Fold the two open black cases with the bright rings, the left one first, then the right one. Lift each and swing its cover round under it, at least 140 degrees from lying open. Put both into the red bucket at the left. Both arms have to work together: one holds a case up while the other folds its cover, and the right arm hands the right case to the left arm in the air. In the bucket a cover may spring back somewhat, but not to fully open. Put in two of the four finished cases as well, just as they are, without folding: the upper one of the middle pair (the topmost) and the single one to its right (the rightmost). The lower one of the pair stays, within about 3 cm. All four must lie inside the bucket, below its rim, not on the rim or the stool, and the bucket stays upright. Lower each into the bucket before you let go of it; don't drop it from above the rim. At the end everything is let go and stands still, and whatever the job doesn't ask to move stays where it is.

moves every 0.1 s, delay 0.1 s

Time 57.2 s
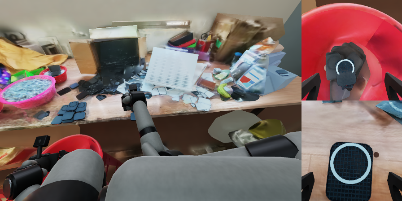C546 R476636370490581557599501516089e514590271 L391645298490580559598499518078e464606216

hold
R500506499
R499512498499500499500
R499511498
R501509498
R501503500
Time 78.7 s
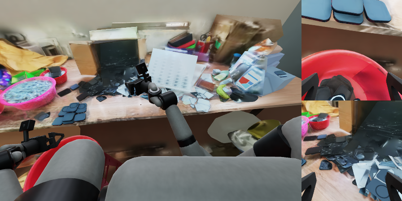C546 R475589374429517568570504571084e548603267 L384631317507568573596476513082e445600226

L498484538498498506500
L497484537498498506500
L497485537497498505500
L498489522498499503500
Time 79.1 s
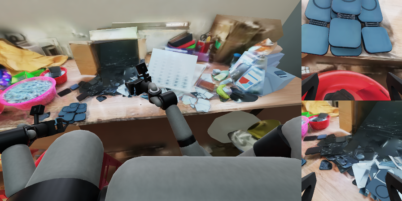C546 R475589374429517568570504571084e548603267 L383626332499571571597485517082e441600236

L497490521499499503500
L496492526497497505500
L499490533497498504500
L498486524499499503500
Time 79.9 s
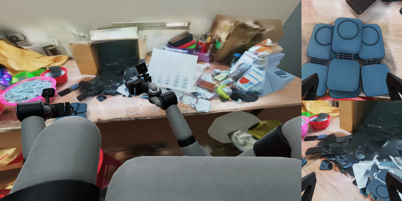C546 R475589374429517568570504571084e548603267 L382621350489574567598496521082e436596253

L498495510
L500497508
L498497506499499501500
L499497507
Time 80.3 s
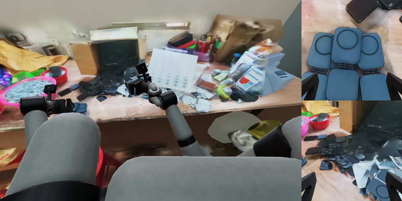C546 R475589374429517568570504571084e548603267 L382619355487574566598498522082e436594257

L500497507499499501500
L499497506
L500499503
hold
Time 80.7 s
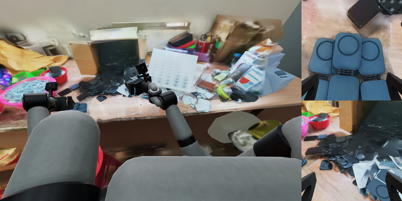C546 R475589374429517568570504571084e548603267 L382618357485574566597500523082e435593259

hold
hold
L495509510495502499500
L491517521492505499500
L489510523494506499500
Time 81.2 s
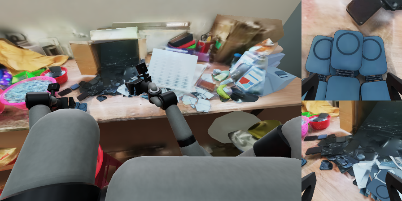C546 R475589374429517568570504571084e548603267 L381623359487578561598499522082e434591262

L489502520498505500500
L492505516498504500500
L497510512498504499500
L498507510498503499500
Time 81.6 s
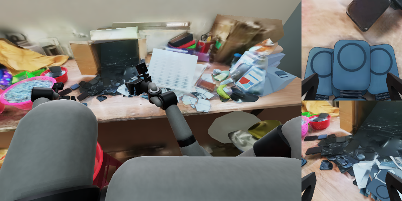C546 R475589374429517568570504571084e548603267 L378629366491582557599500516082e430583270

L497500507
L500498506
L500502503
L501507501
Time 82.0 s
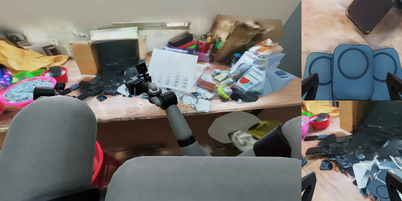C546 R475589374429517568570504571084e548603267 L376631368491582556599500515082e430580273

L501507501
L503506502
L503505503
L502502503
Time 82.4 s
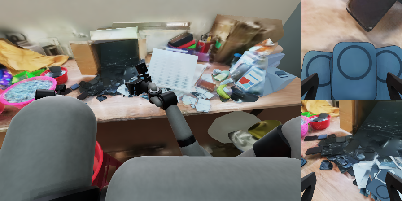C546 R475589374429517568570504571084e548603267 L376634368492583556599500514082e430581274

L502500502
L501498502
L501498502
L501498502
L501498502
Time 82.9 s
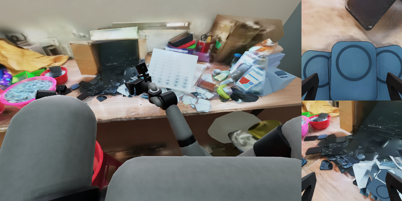C546 R475589374429517568570504571084e548603267 L376635368492583556599500514082e430581274

L501498502
L501498501
L501498501
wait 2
L501502501500501500500
L501505502500502501500
L501505501
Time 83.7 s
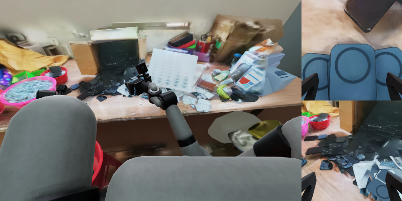C546 R475589374429517568570504571084e548603267 L377635369492582557599500513082e431581274

L500504500
L500503500
hold
hold
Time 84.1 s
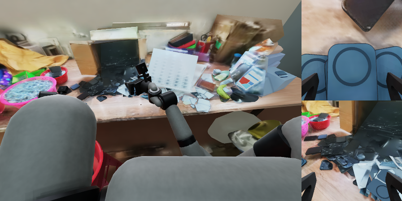C546 R475589374429517568570504571084e548603267 L377637369493582557599500512082e431581275

L499500499500500500460
L499499499500500500460
L499499499500500500460
L500500499500500500460
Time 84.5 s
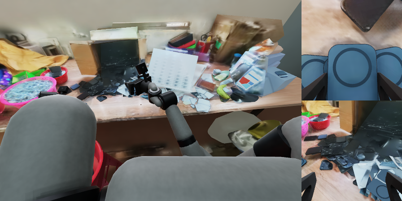C546 R475589374429517568570504571084e548603267 L377637369493582557599500512059e431581275

L500499499500500500460
L499498500500500500460
L499498500
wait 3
L500484500
L500470500
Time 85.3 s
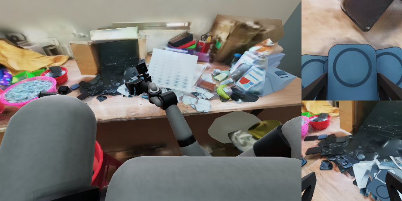C546 R475589374429517568570504571084e548603267 L377637369493582556599500512059e431581274

L501462492501500499490
L501461484
L502481470501498498490
L507502462501498495490
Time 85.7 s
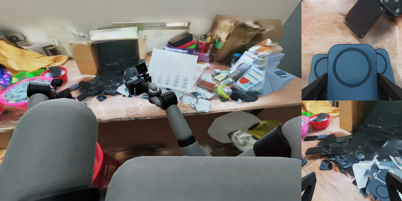C546 R475589374429517568570504571084e548603267 L378622366492581559599500512059e428582268

L509510459500498494490
L509509461500498495490
L509505464502499495490
L510505463502499495490
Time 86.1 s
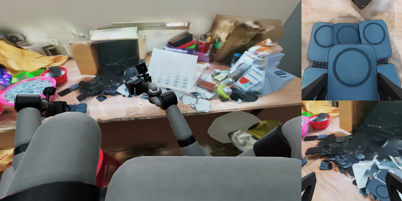C546 R475589374429517568570504571084e548603267 L379623351495580560599494516059e429589255

L507505475500499497490
L508507476500499496490
L508502471503498495490
L507502463503498495490
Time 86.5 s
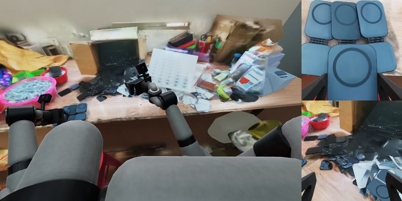C546 R475589374429517568570504571084e548603267 L382624340498578562598490517059e432594246

L508508475500499496490
L508507476500499496490
L508502471502498496490
L508503463502498496490
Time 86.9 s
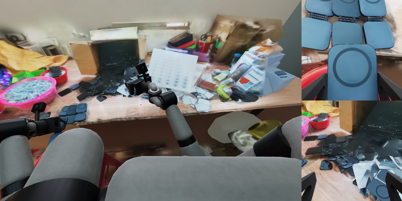C546 R475589374429517568570504571084e548603267 L383626329500577564597485519059e437597237

L508508475500499496490
L506512479500499498490
L506514477500499498490
L506518469500498498490
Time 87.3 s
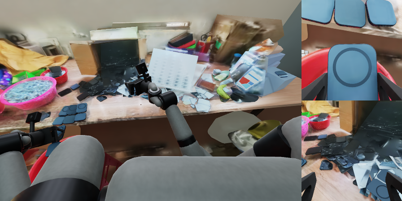C546 R475589374429517568570504571084e548603267 L385630318501577564596482521059e442599228

L505514479
L503516487499499500490
L501523490498499501490
L501531485497498501490
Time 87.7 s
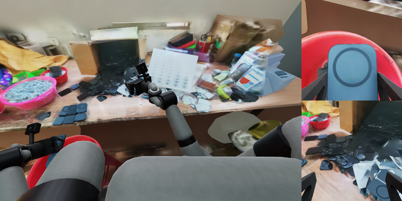C546 R475589374429517568570504571084e548603267 L386636310500577563595481523059e447601222

L501524486497497500490
L499523490496498502490
L498529493496498503490
L499535492496498502490
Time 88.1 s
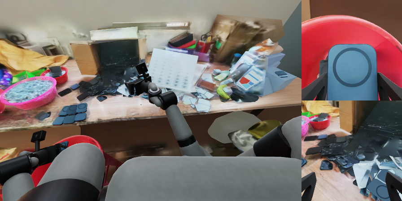C546 R475589374429517568570504571084e548603267 L386648305497580560595484526059e451602221

L499522493497498502490
L499521495497498502490
L497527495496498503490
L499535492495498502490
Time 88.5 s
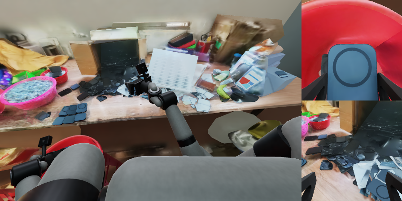C546 R475589374429517568570504571084e548603267 L386659303493583555595489529059e453604221

L498533494497498503490
L498532498498499503490
L500522500
L499519501
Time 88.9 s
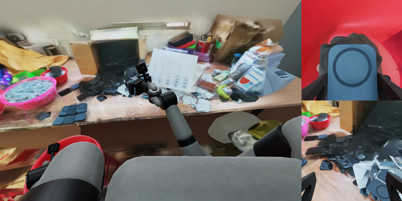C546 R475589374429517568570504571084e548603267 L386674299490586550595492531059e454605224

L498521502
L500526503
L500527501
L499514502
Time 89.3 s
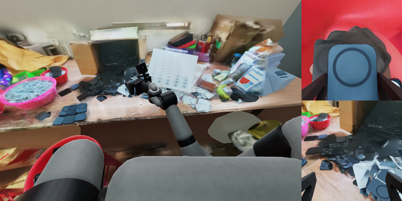C546 R475589374429517568570504571084e548603267 L385684299490586551595493531059e454606227

L499501504
L498496504500500501525
L498496504500500501525
L499496503500500501521
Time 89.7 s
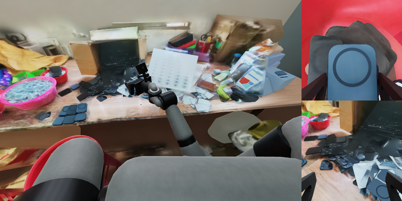C546 R475589374429517568570504571084e548603267 L385688299490586550594492532069e454606228

L499497503
L499498502
hold
hold
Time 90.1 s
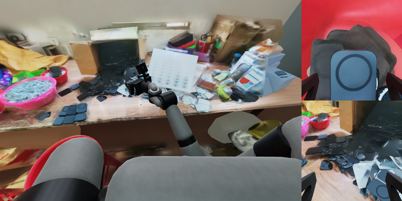C546 R475589374429517568570504571084e548603267 L385687300489586551595493532082e454606228

L501482498
L502465497
L499452501503501501500
L500454498503502500500
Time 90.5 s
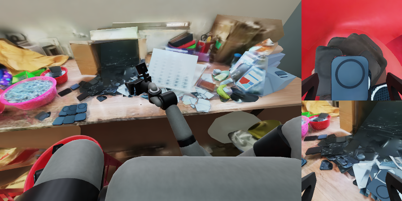C546 R475589374429517568570504571084e548603267 L385677302488585551595495531082e455605226

L502452503505503500500
L500448510507505500500
L499446512507506501500
L500447511507505501500
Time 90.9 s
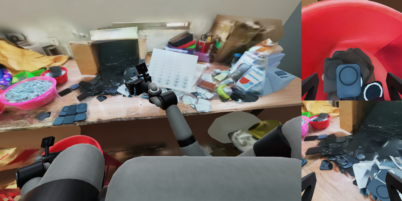C546 R475589374429517568570504571084e548603267 L385656305489580559596494526082e454604221

L500447512508505501500
L500447512507506500500
L500448516506505501500
L501448522506505502500
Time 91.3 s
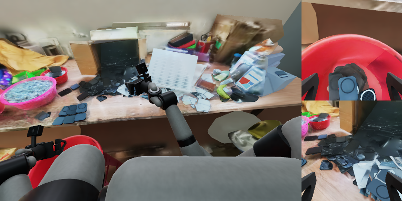C546 R475589374429517568570504571084e548603267 L384635309492574567598494519082e451602220

L504462531505503502495
L502474534502501502495
L503483534500500502500
L501490534498498503500
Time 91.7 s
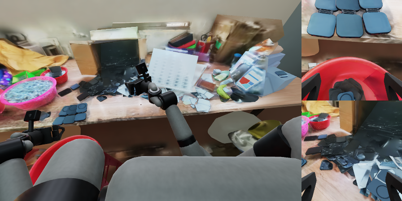C546 R475589374429517568570504571084e548603267 L385622321492570571599495516077e446601227

L501497535497497502500
L503501536497497501500
L498499520498497502500
L500500521498498502500
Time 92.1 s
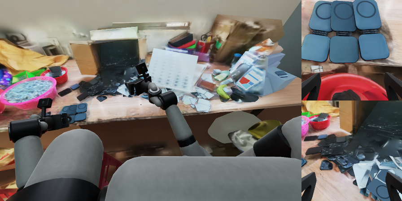C546 R475589374429517568570504571084e548603267 L387622336488572568598499519077e442601238

L499504527496496502500
L505507536495496501500
L500497523499497501500
L500499522499498500500
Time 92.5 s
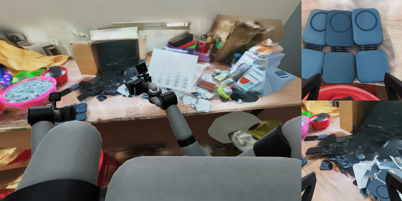C546 R475589374429517568570504571084e548603267 L388624347483575563597503523077e441599249

L500506526496496501500
L505508535496496501500
L503499523
L501500520499498501500
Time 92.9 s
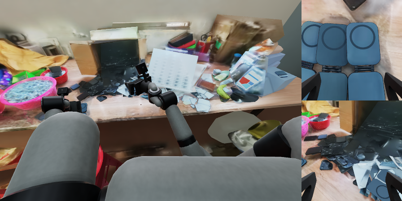C546 R475589374429517568570504571084e548603267 L389627357479578559596506527077e441597260

L500507520497497501500
L504507524497498500500
L502501521
L500500515500499501500
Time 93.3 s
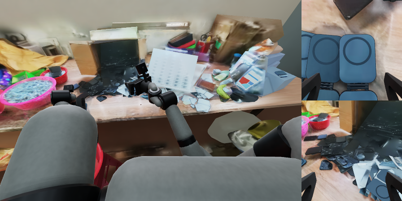C546 R475589374429517568570504571084e548603267 L389630364476580555595508530077e442594268

L501505507
L502509503
L501510500
L501509500
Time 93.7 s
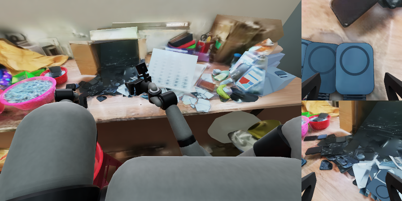C546 R475589374429517568570504571084e548603267 L389631367474580555595509531077e444593272

L500508500
L501509500
L501509500
L501507500
